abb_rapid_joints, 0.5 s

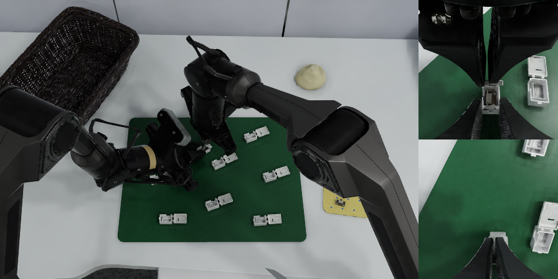R joints 42 137 -111 -2 66 98, 364 12 40, 3 2 -100, -83 -56 -3, 3. L joints -27 125 -43 33 -44 -4, 345 34 18, 46 -67 -58, -83 -56 -1, 15. Camera -120 -2 866, 50 1 -86, 1 -100 -1
T_ROB_R: MoveAbsJ [41.7,137.5,-110.6,-2.4,65.8,97.8], vmax, fine, tool0;
T_ROB_R: g_MoveTo 3.2;
T_ROB_L: MoveAbsJ [-27.1,125.5,-43.4,33.2,-44.2,-4.0], vmax, fine, tool0;
T_ROB_L: g_MoveTo 15.1;

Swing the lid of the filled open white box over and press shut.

T_ROB_R: MoveAbsJ [43.0,139.5,-112.4,-2.8,67.0,99.7], vmax, fine, tool0;
T_ROB_R: g_MoveTo 2.4;
T_ROB_L: g_MoveTo 11.4;
